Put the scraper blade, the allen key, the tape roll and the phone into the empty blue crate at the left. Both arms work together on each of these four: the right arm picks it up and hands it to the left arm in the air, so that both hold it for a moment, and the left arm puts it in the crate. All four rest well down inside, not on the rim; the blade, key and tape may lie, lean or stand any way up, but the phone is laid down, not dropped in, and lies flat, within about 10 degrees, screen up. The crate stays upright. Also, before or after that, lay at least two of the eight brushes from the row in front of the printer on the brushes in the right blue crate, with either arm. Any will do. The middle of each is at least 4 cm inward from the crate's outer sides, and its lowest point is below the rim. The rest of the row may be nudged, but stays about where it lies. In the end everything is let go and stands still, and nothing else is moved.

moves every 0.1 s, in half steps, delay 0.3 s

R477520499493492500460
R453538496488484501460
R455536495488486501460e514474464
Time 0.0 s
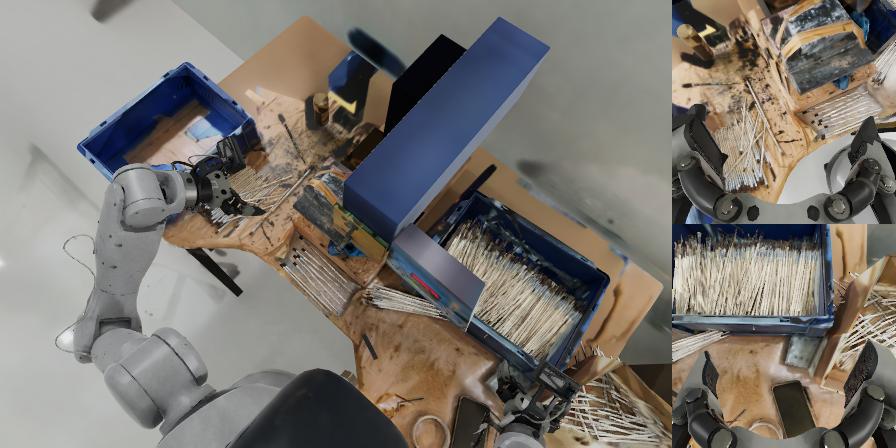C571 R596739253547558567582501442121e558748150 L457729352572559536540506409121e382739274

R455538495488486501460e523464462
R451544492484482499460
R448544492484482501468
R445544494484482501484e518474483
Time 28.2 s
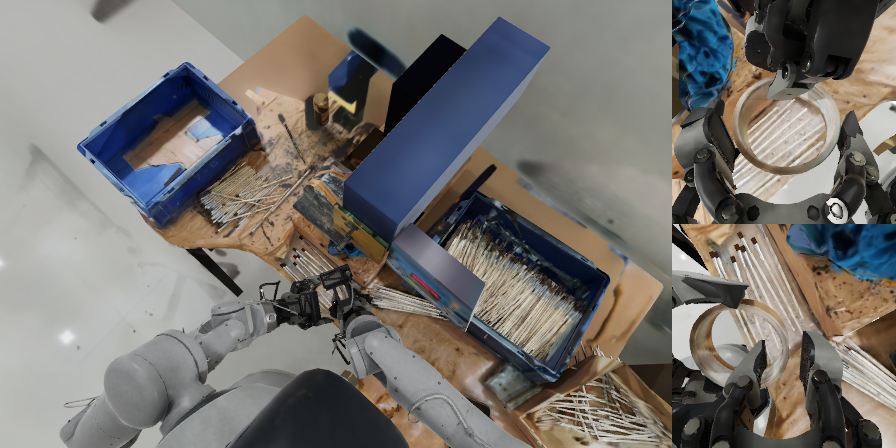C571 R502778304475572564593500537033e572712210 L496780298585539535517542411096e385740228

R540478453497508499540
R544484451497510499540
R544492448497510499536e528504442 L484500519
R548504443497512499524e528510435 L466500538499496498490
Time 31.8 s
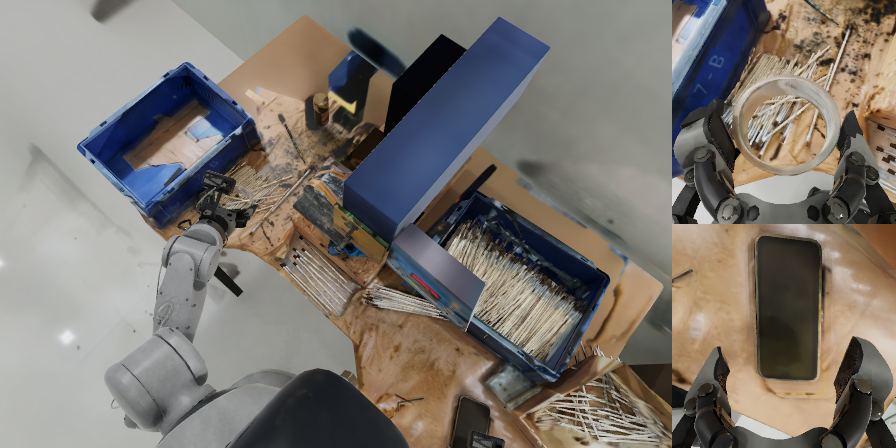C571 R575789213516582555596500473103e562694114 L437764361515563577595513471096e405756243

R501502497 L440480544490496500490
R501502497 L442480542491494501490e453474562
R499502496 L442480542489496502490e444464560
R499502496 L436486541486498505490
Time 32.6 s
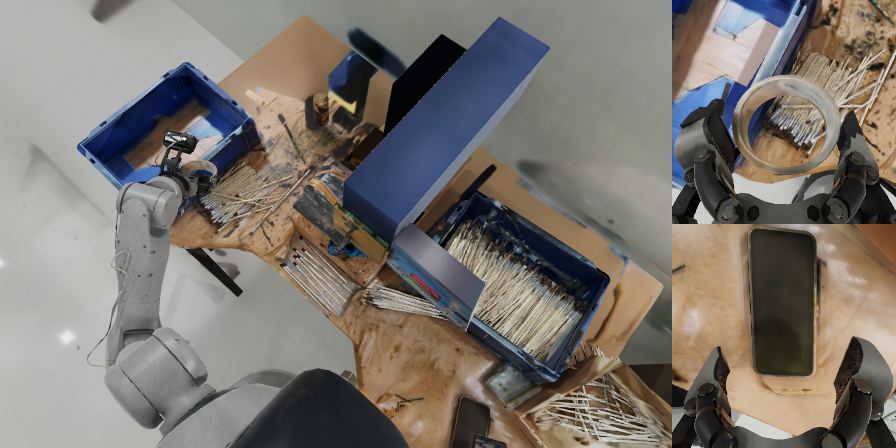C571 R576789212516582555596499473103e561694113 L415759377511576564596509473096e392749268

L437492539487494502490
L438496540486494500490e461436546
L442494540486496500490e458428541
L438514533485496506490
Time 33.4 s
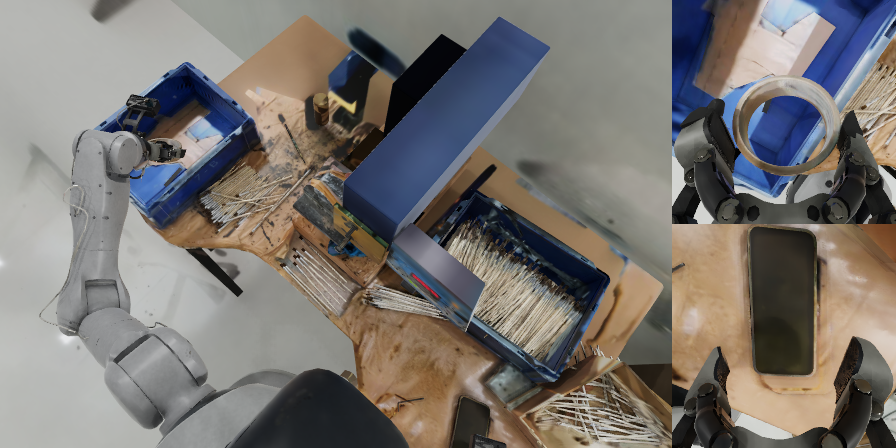C571 R576789212516582555596500473103e561694113 L391757393507588548597506476096e379727287

L462564504486496505490
L472564502489496502490
L481562504491494501490
L486558500491496501490
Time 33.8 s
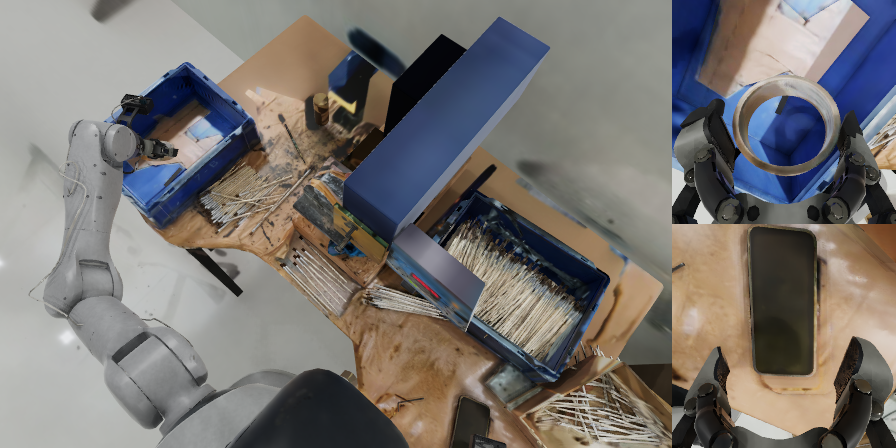C571 R576789212516582555596500473103e561694113 L383767397504592539598504479096e378719293

L491536501
L492526503497498499490
L492528503496496501490e507492514
L492526503e507492514
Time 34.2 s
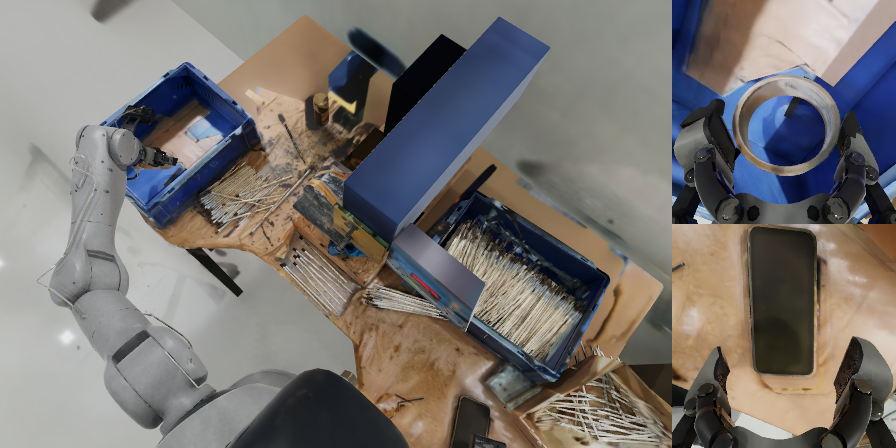C571 R576789212516582555596500473103e561694113 L379779397502594533598504482096e380718297

L492520503
L496516501498498501490
L498514501
L498512501
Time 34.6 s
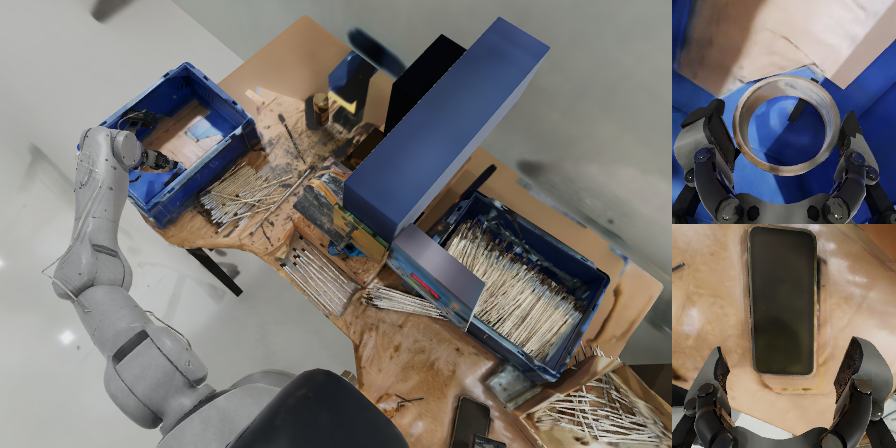C571 R576789212516582555596500473103e561694113 L378784397501595531599504483096e382718299

L497512502499500498490
L497510502
L499508503498498501490
L499508503
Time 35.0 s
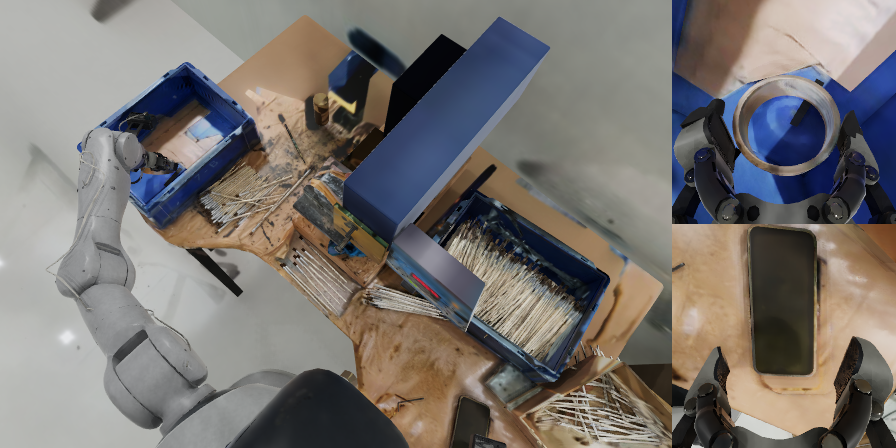C571 R576789212516582555596500473103e561694113 L377788397501596530599504484096e383718300

L501504502
hold
hold
hold
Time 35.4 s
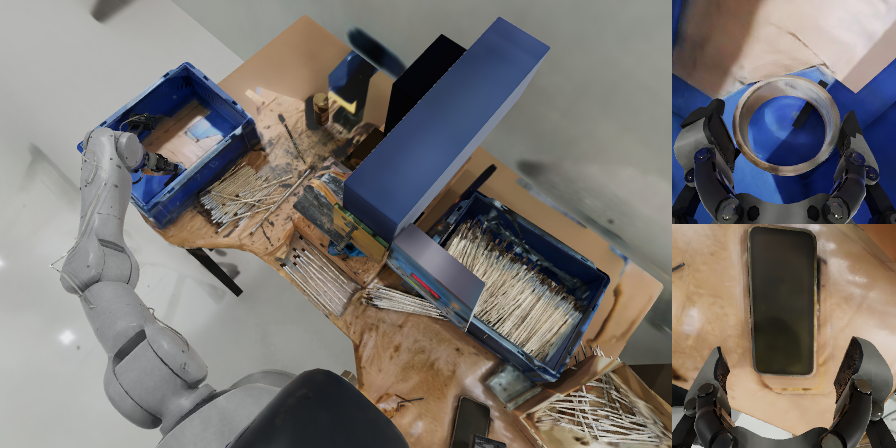C571 R576789212516582555596500473103e561694113 L376789397500596528599505484096e385718302

R499524503 L501500502502500499514
R498546504500502500500 L501498502502500499513
R497554502 L501500502500500500511
R494548502
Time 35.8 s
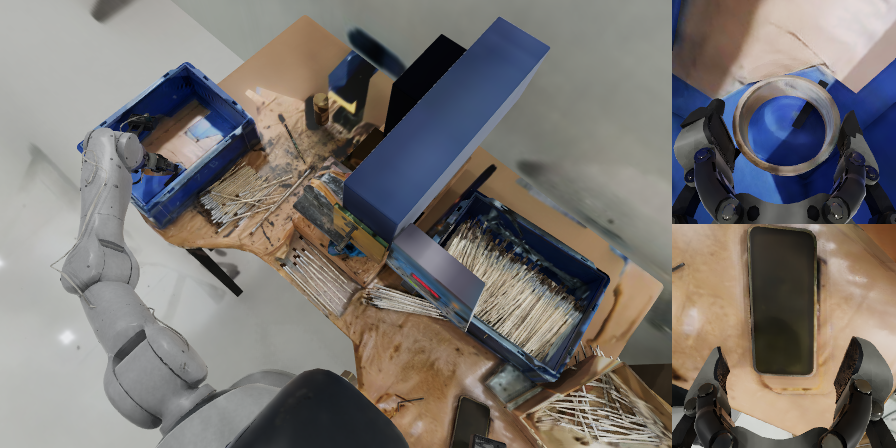C571 R576789212516582555596500473103e561694113 L377790397500596528599504484096e385718302

R497534499 L501490502
R498524501 L500480500504500499500
R501514502 L501470502506500498500
R501510502 L500466500507500500500
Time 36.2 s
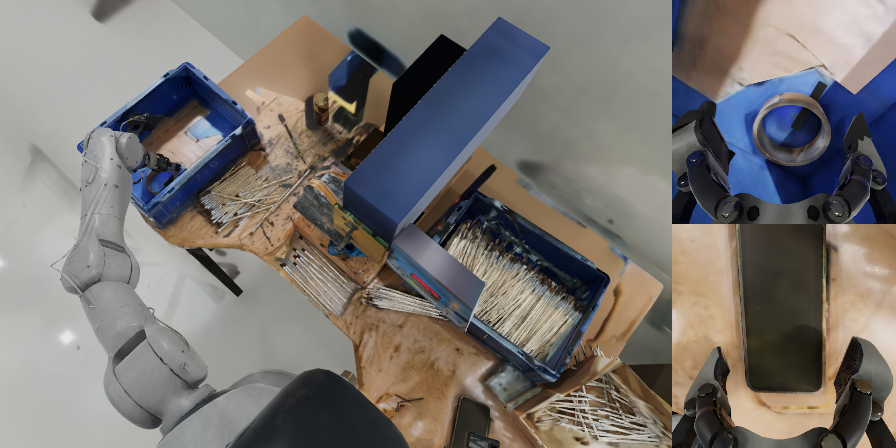C571 R575799212516582555596500472103e566697118 L377789398500596529599504484108e384718301

R503506501500502500460 L504458502507500500500
R502504499500502500460 L504456499507502500500
R499498498500500500460 L504452502509500499500
R497498499500500500460 L504452502509500499500
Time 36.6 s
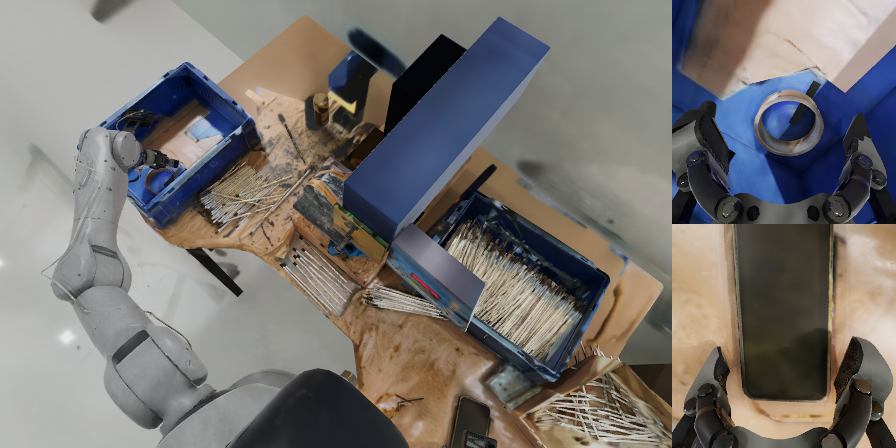C571 R575802213516582555596499472097e568698119 L377783398501594533599504485108e381717298

R497498499498500501460 L504452499509500499500
R498498501500500500460 L504452499509500499500
R501480502 L506452501510500500500
R501464502 L504452502510500500500
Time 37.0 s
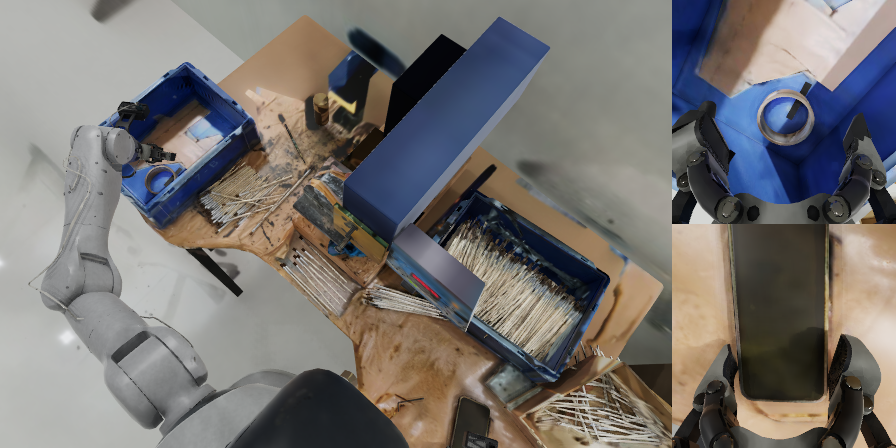C571 R575801212517582555596499472088e568698119 L378775398502592538599504485108e378717295

R505436507 L506454501509500499500
R506420508 L504454502509500499500e485490486
R508444509 L503474501e489488491
R507476507 L497492499
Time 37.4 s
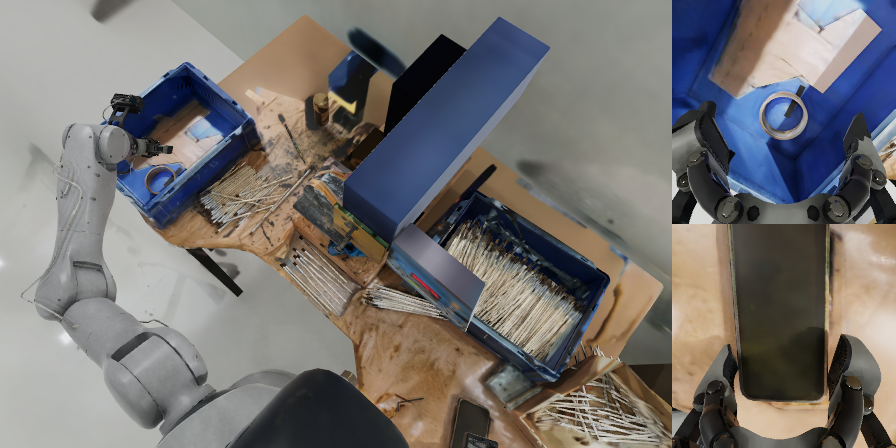C571 R574798211516583553596500472088e565696117 L380763399503589545599505485108e375717291

R503494505
R502496506
R502496506
R502496506
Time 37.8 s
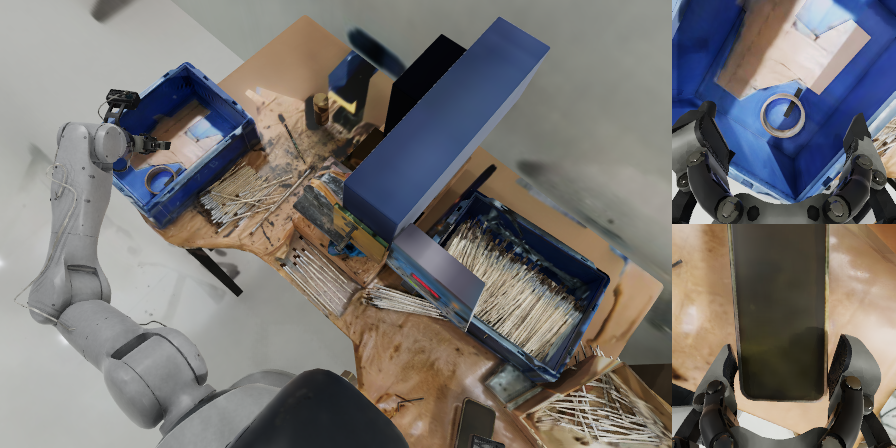C571 R575790211517583554596499472088e561694113 L380759399503588548599505485108e373716290

R502496506
R502496506
R502496503
R502496503
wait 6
R483498524501492497490 L522502482503512498500
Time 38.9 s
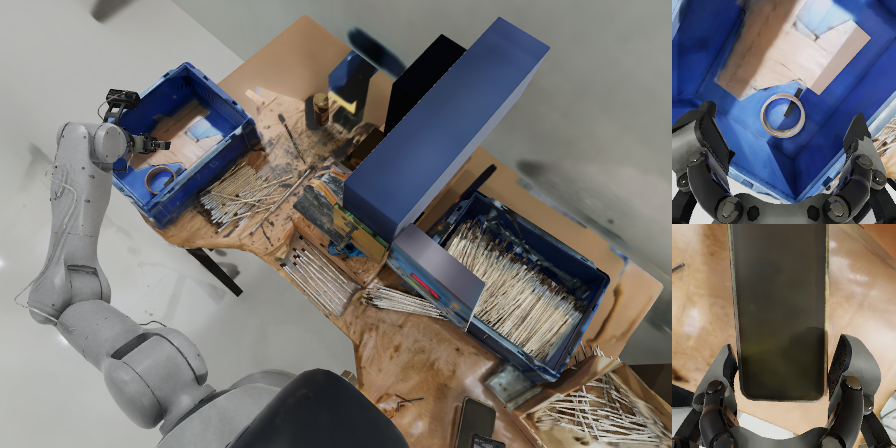C571 R575789212517582554596499472088e562694113 L380759399503588548599505485108e373717289

R465496548503482493490 L541502464507524493500
R462494548504482495490 L535504466505520494500
R460496544502484496490 L532502468507518495500
R457498551503480493490 L539500466507522495500
R453496555503478493490 L538502464507522495500e487506463
R451498553503480493490 L539500466507522495500e485504464
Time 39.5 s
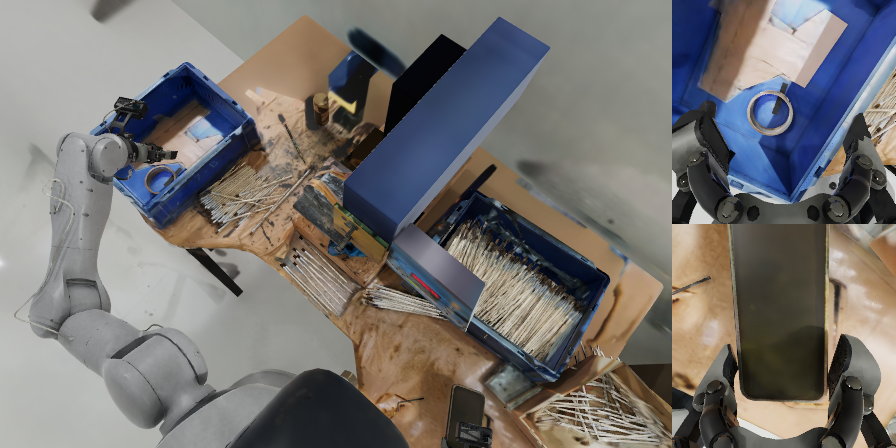C571 R570788220515581557598496480088e566697118 L386759393513586550596502472108e372721283

R448496558503478493490 L539504461507524495500
R449498552503478493490 L538504464505522494500
R449496552504478492490 L538502464505522494500
R447496553503478493490 L543500463508524494500
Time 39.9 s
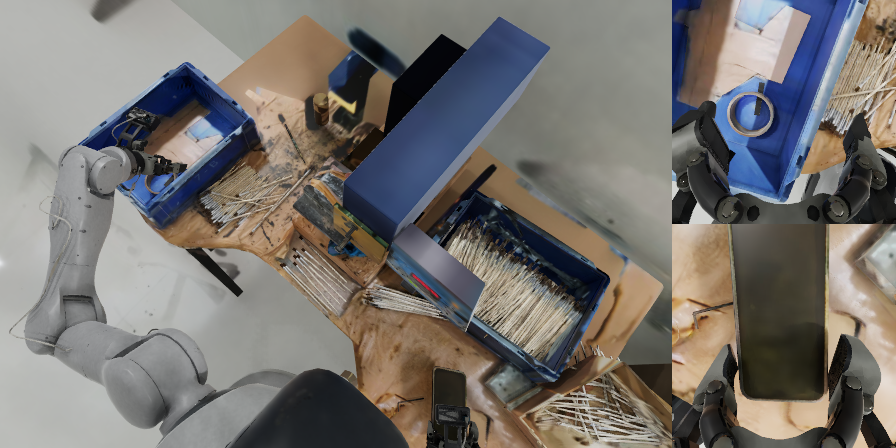C571 R562787231512579560599490494088e573701126 L395759385524582551590501456108e370723276

R449496552503480493490 L538502464507522495500
R453494555504480492490 L538502464507522495500
R450496554504478492490e516536559 L541502464508524494500
R453496552503480493490e512534557 L538502464505522494500
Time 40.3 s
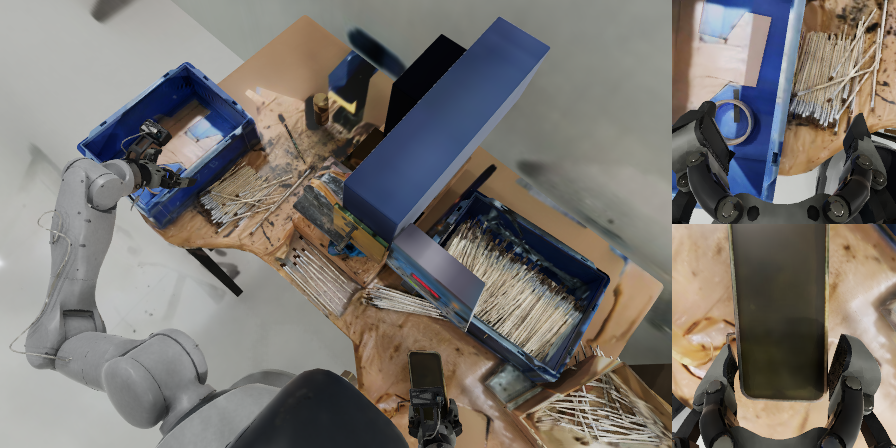C571 R552786241507577563598484508088e579706137 L403760377537578550581500441108e370726270

R447498551503480493490 L540502463505522494500
R447496553503478491490 L543502463507524495500
R450496551503480493490 L540504463507522495500
R451494553504478492490 L540504463507522495500
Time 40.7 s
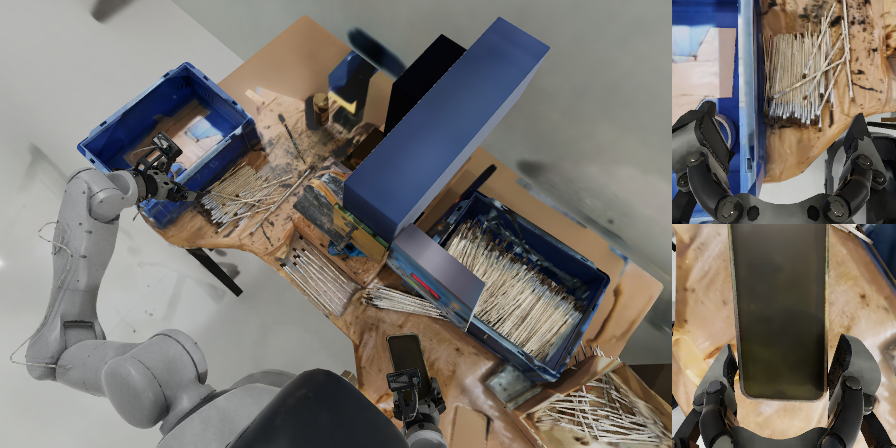C571 R543785251503576565595478521088e583711149 L410760370548574547570500428108e370728265

R448494555503478491490 L542506462507524495500
R450494551503480491490 L539506466507522495500e493490486
R450494551504478492490e491522562 L538508467508522497500e490488485
R450494554504478492490e489522561 L537512462508524502500
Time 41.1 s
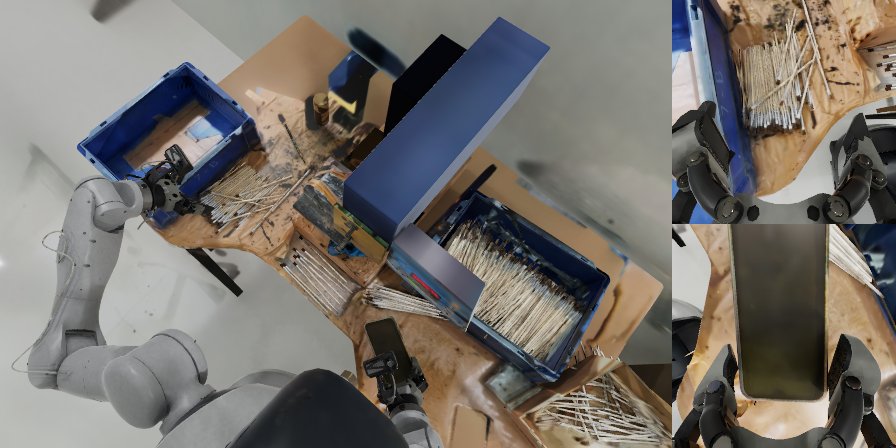C571 R533784261497574567590472534088e584715163 L418760362559570541556502417108e370729262

R452496550503482493490 L537508465507522500500
R447496551503480493490 L538506467509522499500
R448494555503478491490 L539506468511524498500e478464496
R454492553505480489490 L537508469511522498500e464442501
